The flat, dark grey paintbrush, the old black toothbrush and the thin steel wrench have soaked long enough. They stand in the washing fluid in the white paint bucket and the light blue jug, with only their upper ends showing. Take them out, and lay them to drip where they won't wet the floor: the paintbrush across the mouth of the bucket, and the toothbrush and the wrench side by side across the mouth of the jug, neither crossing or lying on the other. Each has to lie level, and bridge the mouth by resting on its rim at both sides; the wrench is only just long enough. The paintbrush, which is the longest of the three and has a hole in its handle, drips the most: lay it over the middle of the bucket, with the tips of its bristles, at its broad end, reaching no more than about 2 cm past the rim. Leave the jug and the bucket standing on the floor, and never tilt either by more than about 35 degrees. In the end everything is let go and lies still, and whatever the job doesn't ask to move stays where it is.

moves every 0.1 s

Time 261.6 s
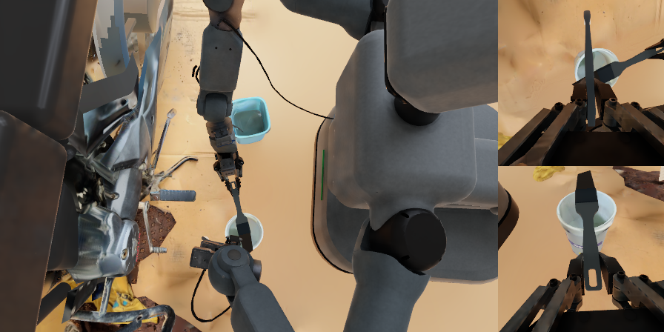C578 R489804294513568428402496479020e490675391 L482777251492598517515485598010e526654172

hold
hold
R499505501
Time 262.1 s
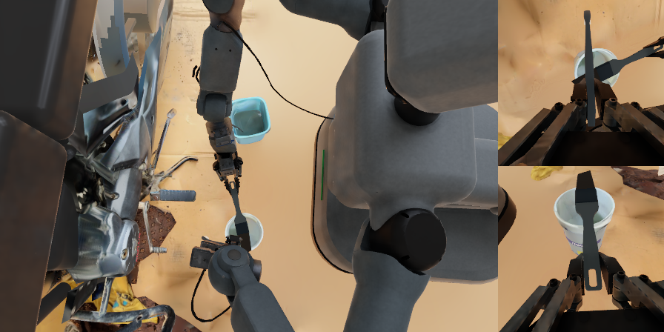C578 R489805295512568427402496480020e490676391 L482777251492598517515484598010e526654172

R501514501e497508488
R501511501e496505488
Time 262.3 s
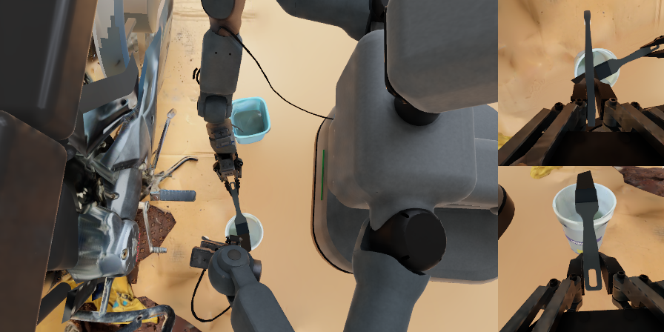C578 R489808295513567427402496480020e489678389 L482777251492598517515484598010e526654172

R501508501
R501505501500500499518
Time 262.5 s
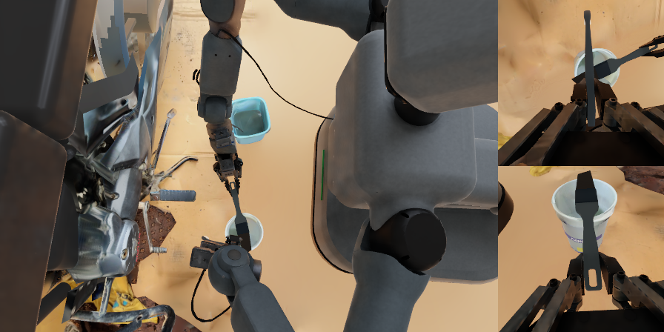C578 R489810295513568427402496480021e489678388 L482777251492598517515484598010e526654172

R501502500500499499518
R501501500500499500515
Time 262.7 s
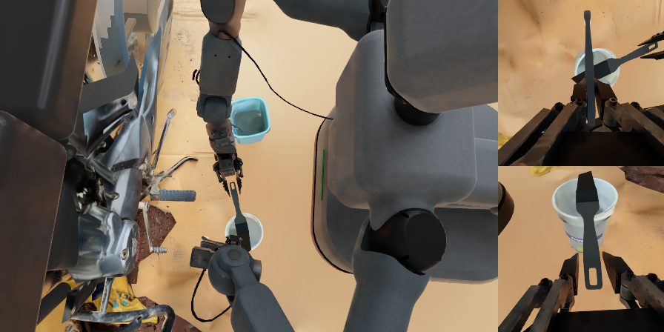C578 R489810295513568427402497479034e489679388 L482777251492598517515484598010e526654172

R501501499500500500505
hold
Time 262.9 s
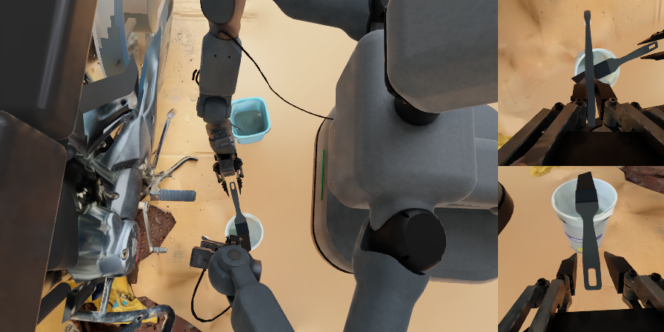C578 R489810295513567427402497479036e489679387 L482777251492598517515484598010e526654172

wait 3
R500491506503496501500
R500482511506492502500
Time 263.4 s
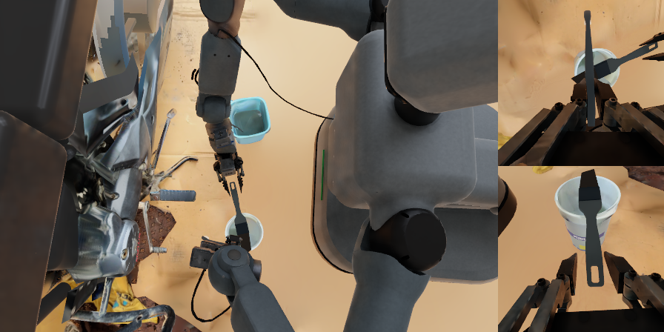C578 R489808297515570430403497476036e488675387 L482777251492598517515484598010e526654172

R499476517509486505500
R502477524511482506500
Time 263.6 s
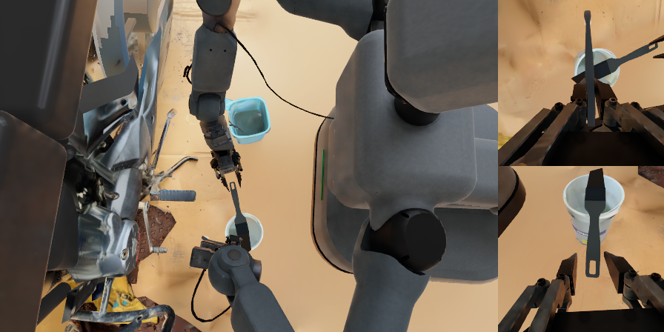C578 R488804301520575437406495465036e487667386 L482777251492598517515484598010e526654172

R503484529511480507500
R504491532511479509500
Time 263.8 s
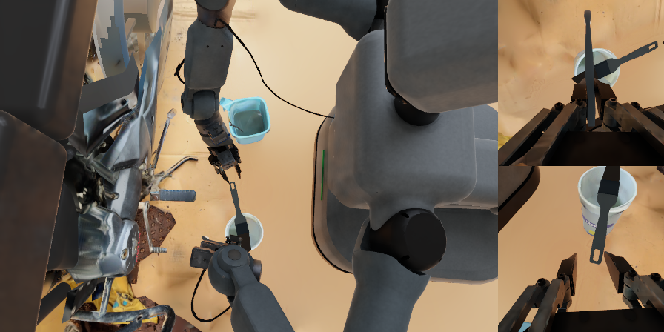C578 R488801308524581447413493451036e485660384 L482777251492598517515484598010e526654172

R506498533511478510496e501481501
R505500532510478510500e502487506
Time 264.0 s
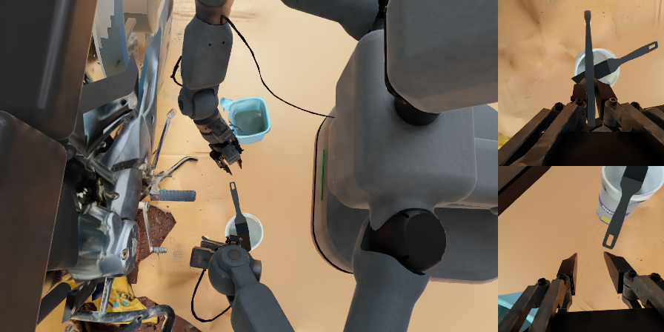C578 R489801316525587458423492436035e485656383 L482777251492598517515484598010e526654172

R503500528508480509494
R503500527508480510500
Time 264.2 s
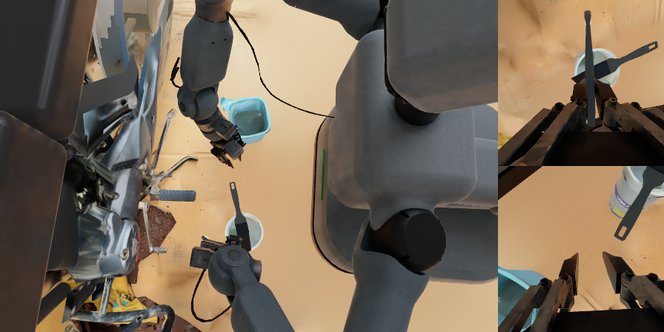C578 R488801322524591467434491425031e485653382 L482777251492598517515484598010e526654172

R503501529509480511495e501487499
R504501530509479511500e503490505
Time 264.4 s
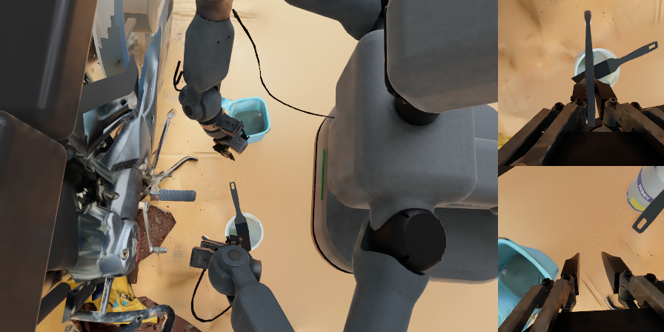C578 R487802329520595478447492415029e485650381 L482777251492598517515484598010e526654172

R505499528508480512495
R505499528508481513500
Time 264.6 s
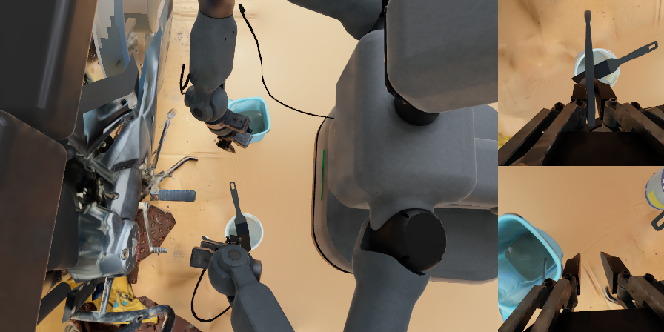C578 R487801334513598486461492408026e486648381 L482777251492598517515484598010e526654172

R508500531509482514495e504491507
R509500534509483515500e505496514
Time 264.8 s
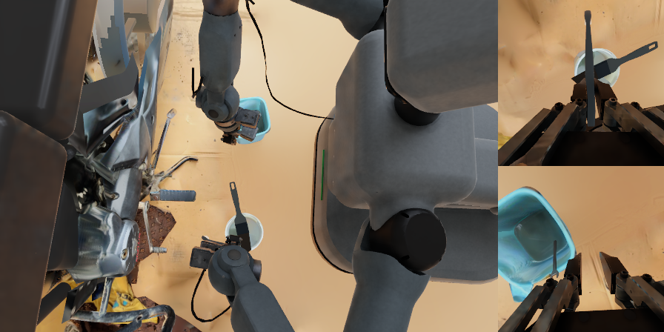C578 R486801341502600495474495403024e486646382 L482777251492598517515484598010e526654172

R513500533507485516500
R515501536506485517500
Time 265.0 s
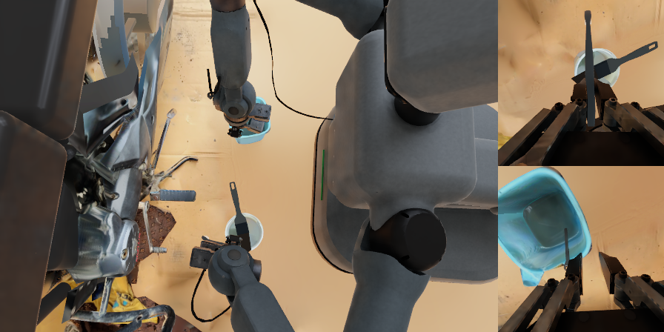C578 R486801348488599499485497401023e487646383 L482777251492598517515484598010e526654172

R514505532505485517500e500512506
R512509526504486516500e499524508
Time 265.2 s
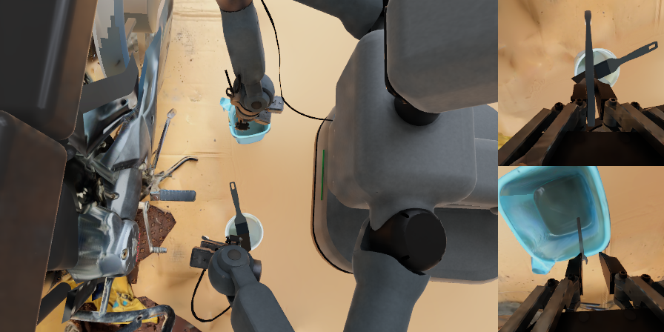C578 R486802353474597500497500400023e486648383 L482777251492598517515484598010e526654172

R511512515502490511500
R508511508502491507500
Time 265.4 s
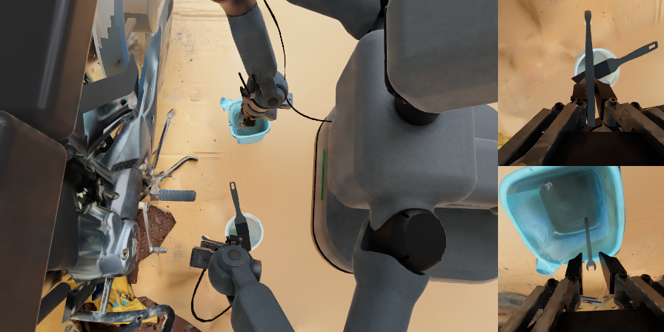C578 R488804356467594499504501400023e486653384 L482777251492598517515484598010e526654172

R503506503501494504500e500514505
R504502503e503507512
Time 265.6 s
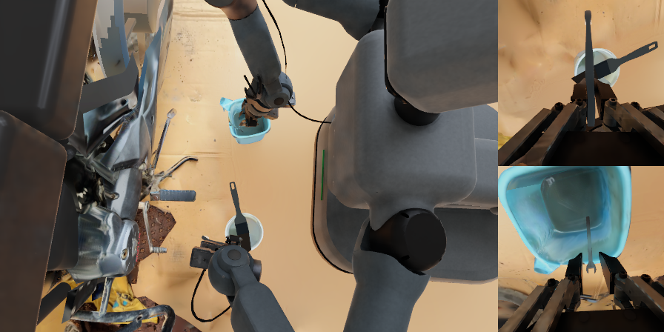C578 R488805356465594499508502400023e486655383 L482777251492598517515484598010e526654172

R502500501
R500500498
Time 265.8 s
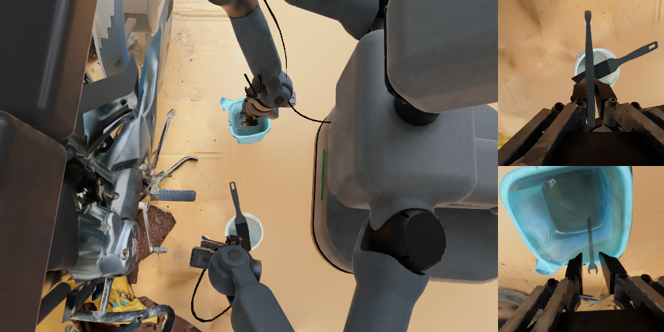C578 R489805356465594499508502400023e486655385 L482777251492598517515484598010e526654172

hold
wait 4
R498509500499499500500
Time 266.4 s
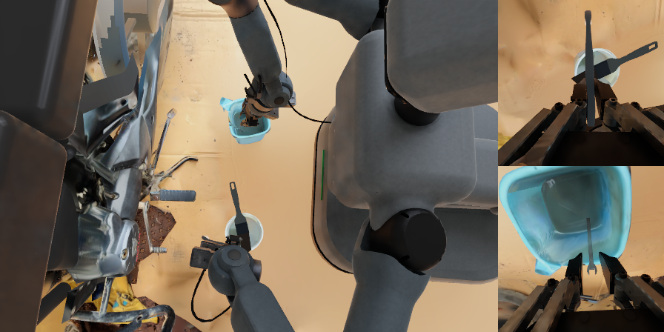C578 R489805356465594498508501400023e486656385 L482777251492598517515484598010e526654172

R496518500499498500500
R494523501499498500500e506524518
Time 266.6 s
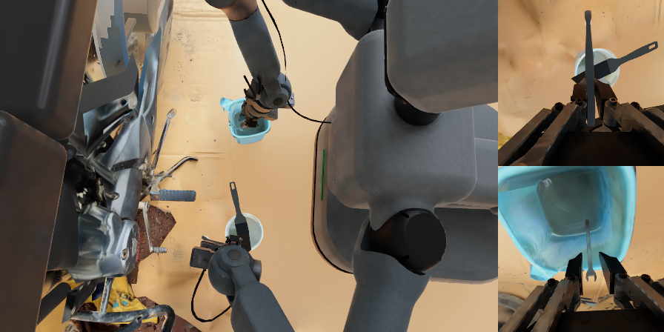C578 R488809356466594497510500401023e486659386 L482777251492598517515484598010e526654172

R493523501e508526522
R493521502499500500500
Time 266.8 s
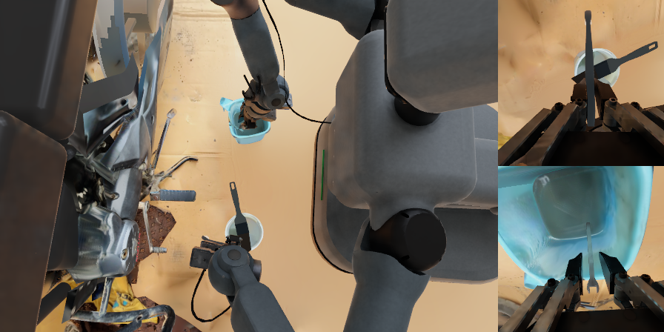C578 R487813356466594496511500401023e488663390 L482777251492598517515484598010e526654172

R492519499
R493514501
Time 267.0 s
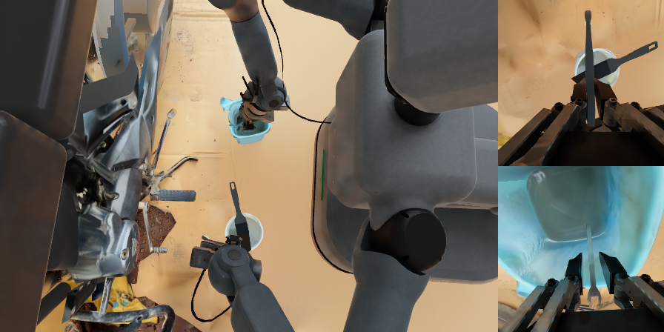C578 R486817356466594496511499401023e488667390 L482777251492598517515484598010e526654172

R495509500e505512510
R497504499500500500477e506509512
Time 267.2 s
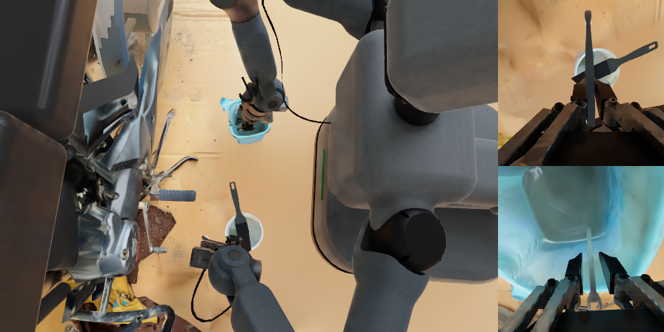C578 R485819356466594495512499401018e489669392 L482777251492598517515484598010e526654172

R499502500500501500477
R498501499500500501487
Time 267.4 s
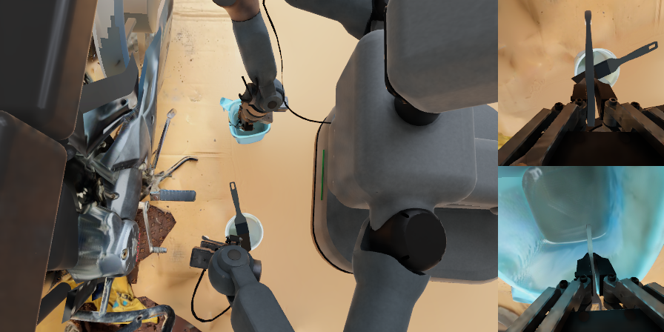C578 R485819356466594496511499401006e490670393 L482777251492598517515484598010e526654172

R499501500500500501495
R499500500500500500495
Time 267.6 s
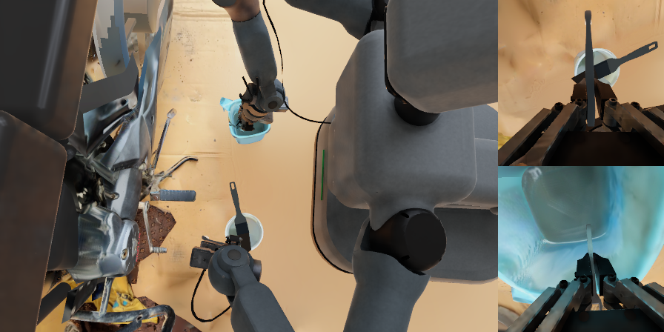C578 R485819356466594496511499401006e490670393 L482777251492598517515484598010e526654172

R499500500500500500495
hold
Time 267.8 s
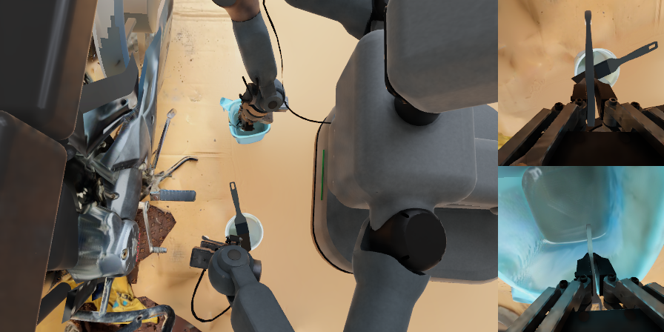C578 R485819356466594496511499401006e490669393 L482777251492598517515484598010e526654172

R498487500500502499495
R498473500499503497495
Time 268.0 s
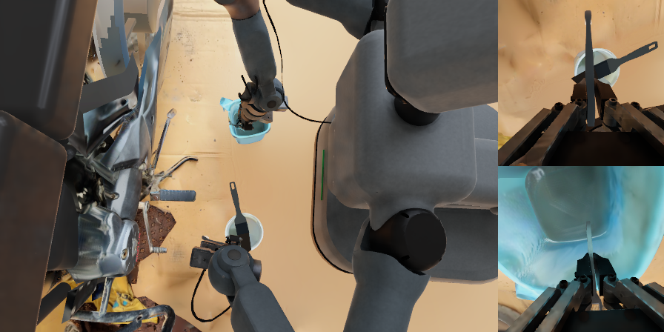C578 R485816356467594496510500400006e490666395 L482777251492598517515484598010e526654172

R494455500497509493495
R493447500496514488495
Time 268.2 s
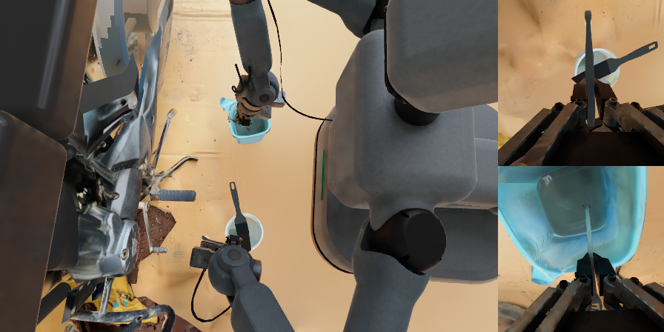C578 R485808358474597498501498400006e493657400 L482777251492598517515484598010e526654172

R484444496493517487495
R480446496492518486495
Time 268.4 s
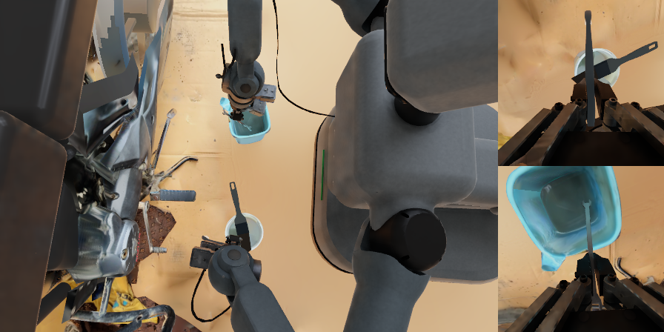C578 R483797358485599495487493401006e498648406 L482777251492598517515484598010e526654172

R480453499491518486495
R479459501490518487495e528481529
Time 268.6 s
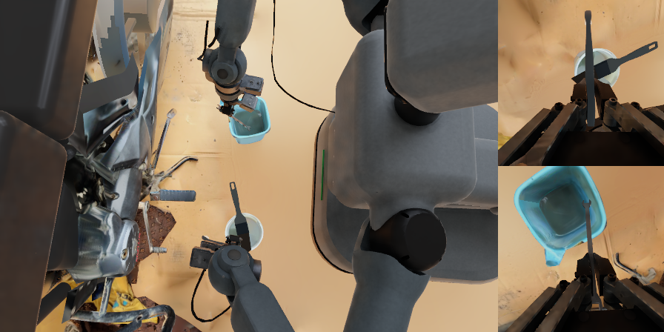C578 R481789358496599490473489404006e503642412 L482777251492598517515484598011e526654172

R489472506490519487495e526494528
R495482508490520487495
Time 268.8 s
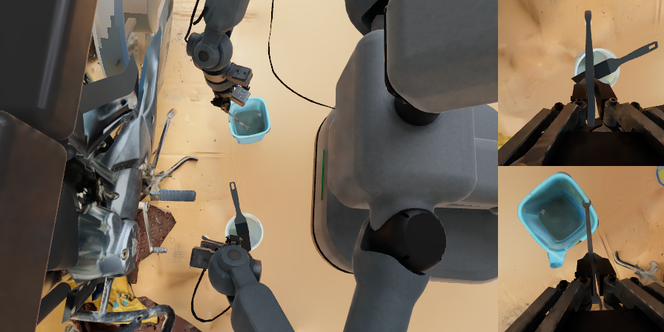C578 R480785358502599484463486408006e508641416 L482777251492598517515484598010e526654172

R504494509490520487495
R506500510490521488495
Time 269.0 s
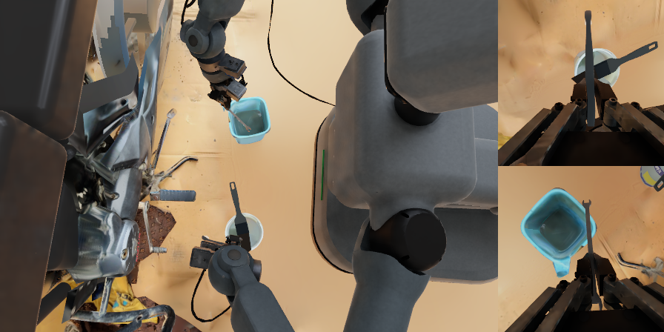C578 R482783360510596473444483419006e512643421 L482777251492598517515484598011e526654172

R509506509490521488495
R509510510490521488495
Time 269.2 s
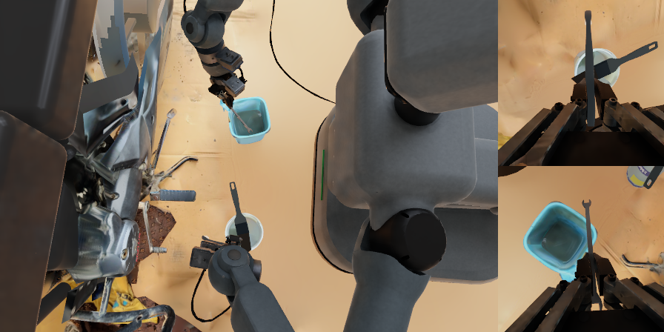C578 R485785362513592464431483429006e515646424 L482777251492598517515484598011e526654172

R510513509489521488495
R510516509489521488495
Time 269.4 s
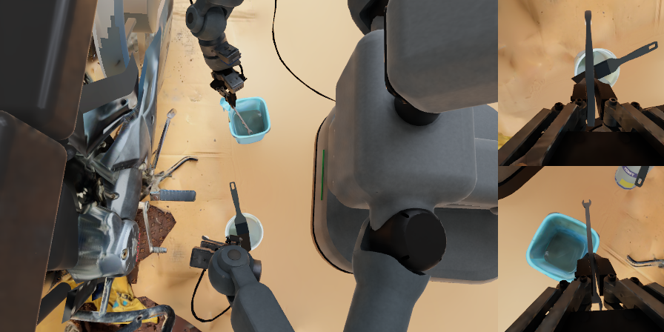C578 R488788362515588454420484442006e518650427 L482777251492598517515484598011e526654172

R510520510490521487495
R511522511490521487495
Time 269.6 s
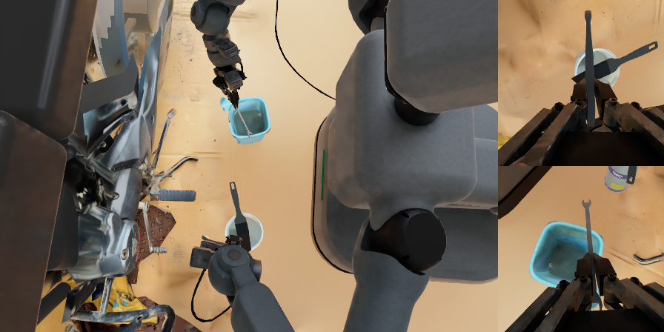C578 R490792363515582445411487457006e519655429 L482777251492598517515484598011e526654172

R512526512490520488495
R512529512490519489495
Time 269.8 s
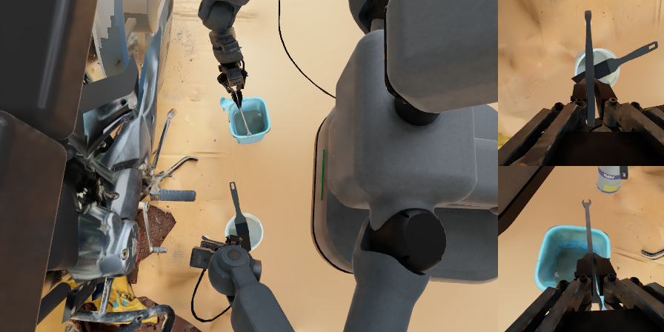C578 R494797365514576436405493471006e521661430 L482777251492598517515484598011e526654172

R508528510492515492495
R505526508494512495495
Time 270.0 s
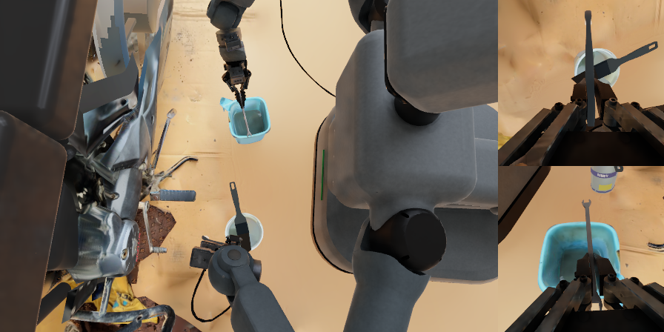C578 R496802366511572431402496481006e521667430 L482777251492598517515484598011e526654172

R501514503496507498495
R500505501
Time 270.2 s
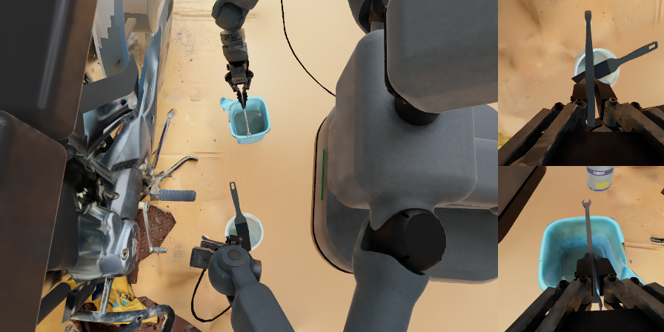C578 R497805367509570429401497485006e521670430 L482777251492598517515484598011e526654172

R497499499
R498498498
